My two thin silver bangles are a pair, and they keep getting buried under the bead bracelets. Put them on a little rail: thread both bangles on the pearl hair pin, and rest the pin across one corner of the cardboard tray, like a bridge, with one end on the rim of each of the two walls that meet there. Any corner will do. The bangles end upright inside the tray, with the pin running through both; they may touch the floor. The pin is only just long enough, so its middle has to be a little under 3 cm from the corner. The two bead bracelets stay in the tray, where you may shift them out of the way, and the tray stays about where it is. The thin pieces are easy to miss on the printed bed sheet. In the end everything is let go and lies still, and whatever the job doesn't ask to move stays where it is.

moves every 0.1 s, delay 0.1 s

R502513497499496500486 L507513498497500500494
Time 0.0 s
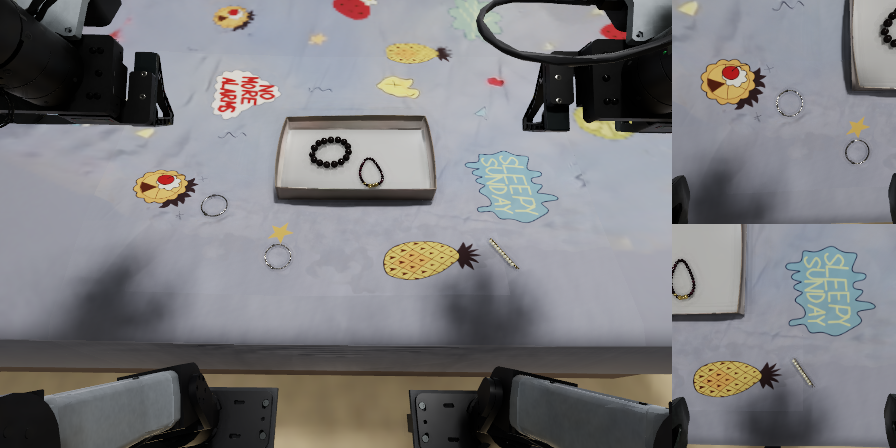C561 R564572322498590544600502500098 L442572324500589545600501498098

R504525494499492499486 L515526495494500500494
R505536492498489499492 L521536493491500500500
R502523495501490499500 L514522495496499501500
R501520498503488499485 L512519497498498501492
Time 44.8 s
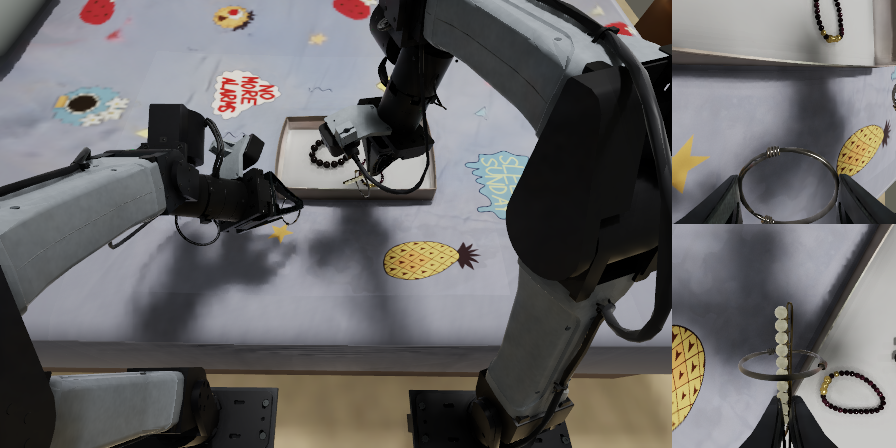C561 R514611336477597488454500589006 L484622326570564532569428491048

L524465509514500483500
L520466508513501485500
L518468508513501487500
L518471504512502488500
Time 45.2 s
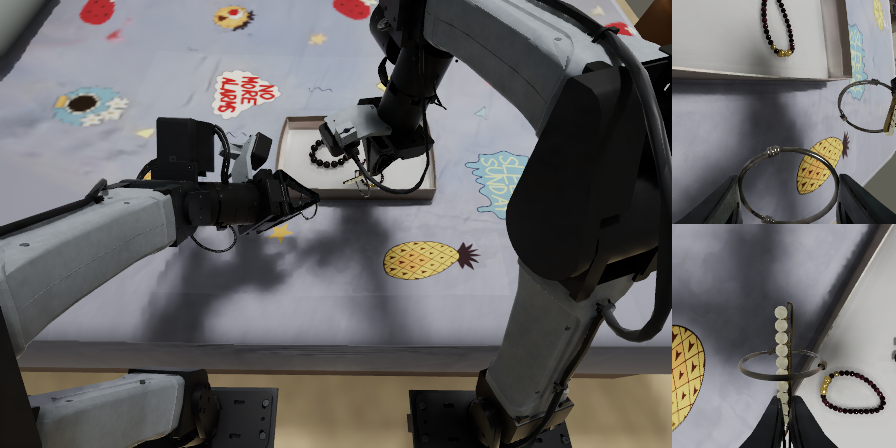C561 R514611336477597488454500589006 L490619327577552538560421489048

L516472503512502489500
L515472503512502489500
L514472503512502490500
L514472502512502490500
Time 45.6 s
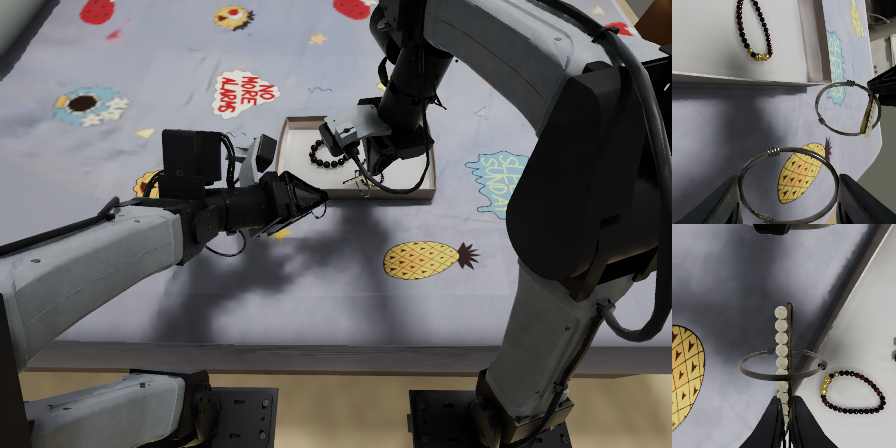C561 R514611336477597488454500589006 L494618326580546540554417488048

L513472503512502491500
L510473503511502493500
L507474503511503495500
L505476503510503496500
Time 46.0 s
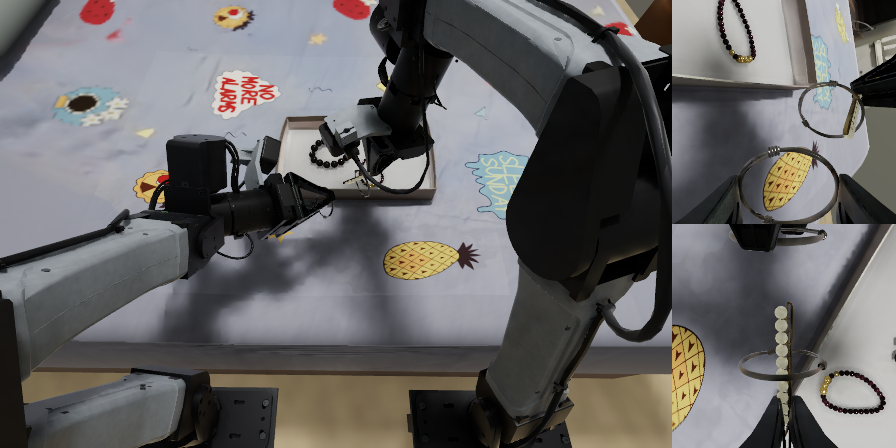C561 R514611336477597488454500589006 L496617326581541541550415486048

L505478502509503497500
L505479501509503497500
L505479501509503497500
L504482501508503497500
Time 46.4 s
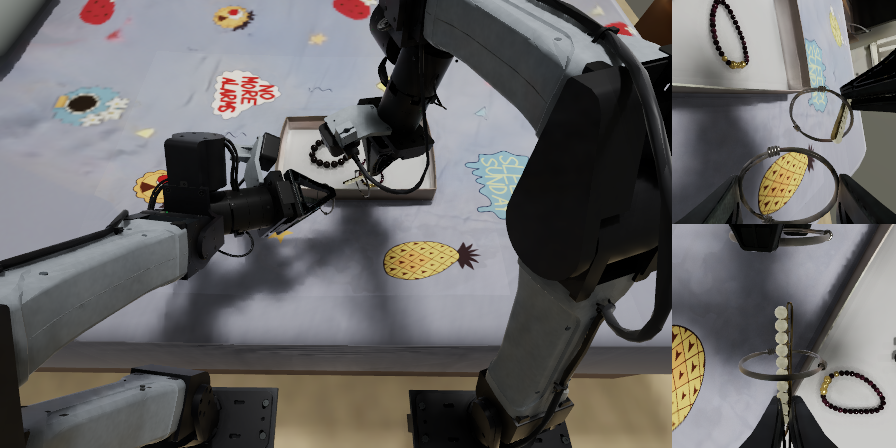C561 R514611336477597488454500589006 L496614326582539542549414484048

L503489501505502498500
L501495501
hold
hold
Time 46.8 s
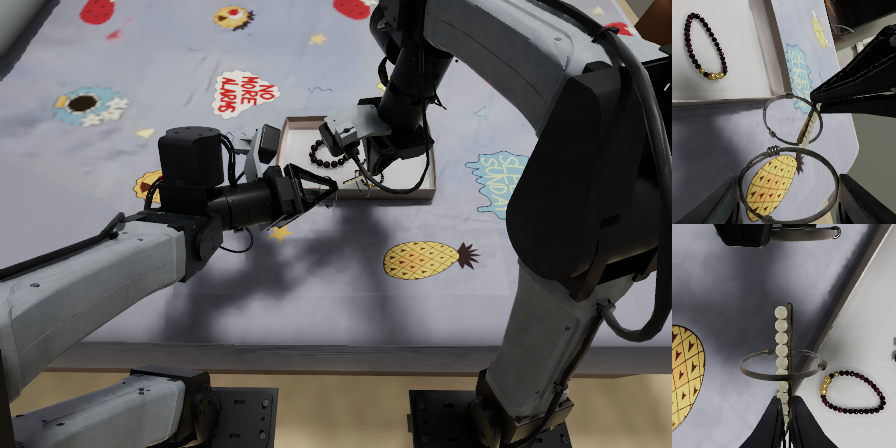C561 R514611336477597488454500589006 L497611326584535542547414478048

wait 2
L504501505
L508502510
L513503514
L515504518
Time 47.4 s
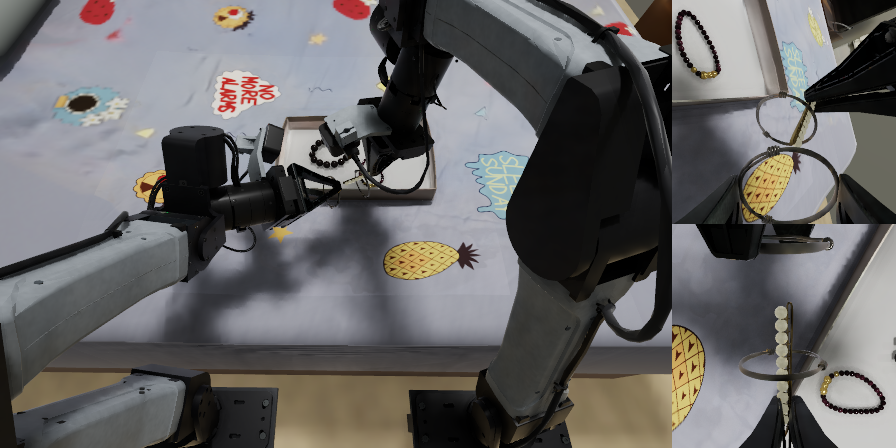C561 R514611336477597488454500589006 L499611327585534540546414477048

L515503518
L515502518501497501500
L514503516501497501500
L513505515501496501500
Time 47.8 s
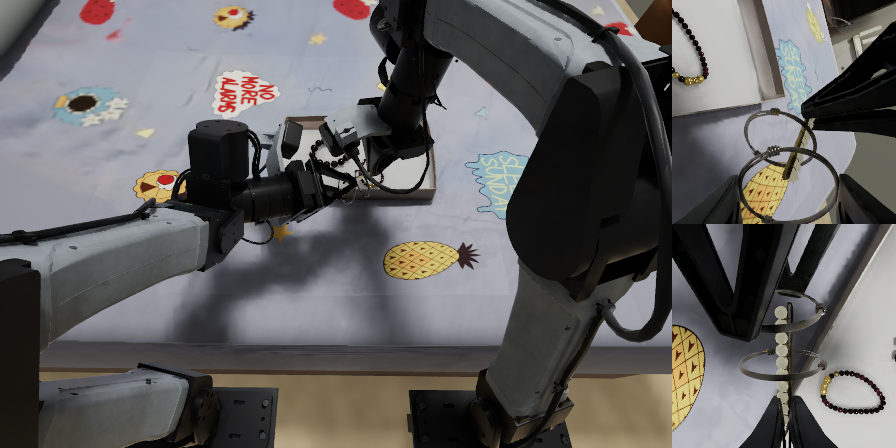C561 R514611336477597488454500589006 L505612329585534539545414477048

L512506513501496501500
L512507513500496501500
L507505512500496501500
L502503511501496501500
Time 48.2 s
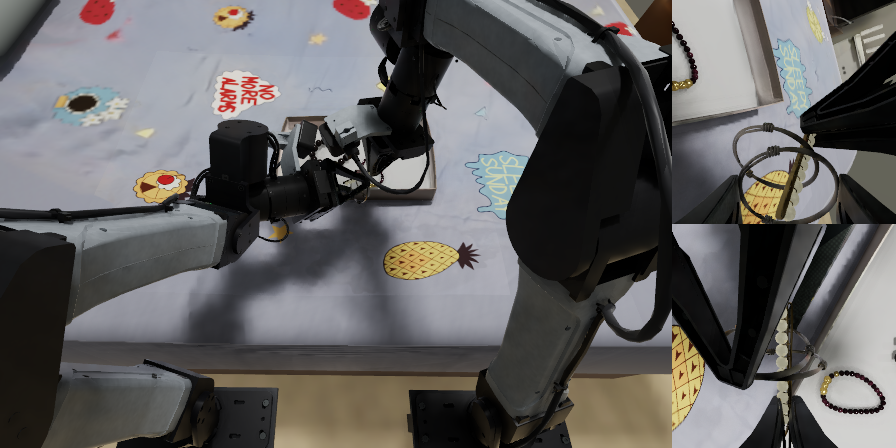C561 R514611336477597488454500589006 L510614331585535539545414477048

L499501510501496501517
L499501508501497501517
L499502507500497501511
L499503507500497501500
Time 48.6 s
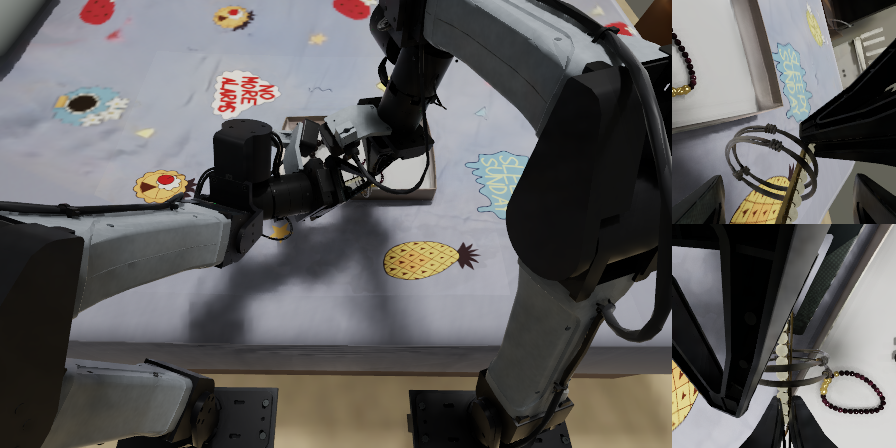C561 R514611336477597488454500589006 L510613332585534540546414477064

L499503506
L499503504
L488503496
L476504489
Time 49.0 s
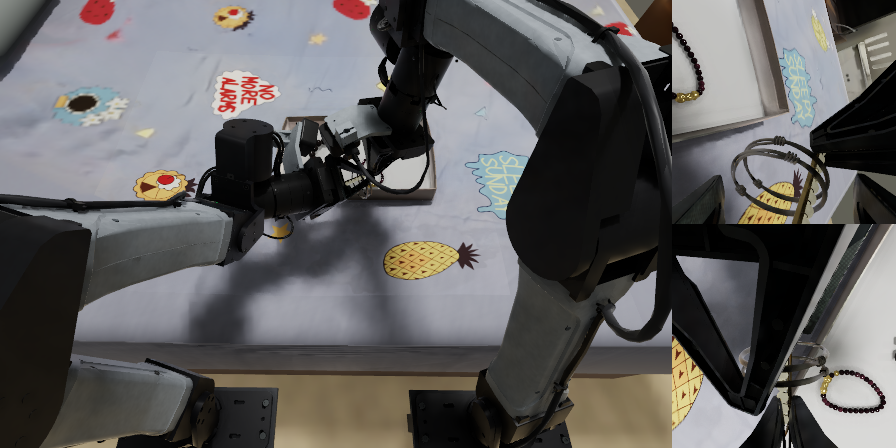C561 R514611336477597489454500589006 L509614333584535542547414478064

L466499481
L460494473
L472492473500504500500
R495502502500506501500 L474498468498503500500
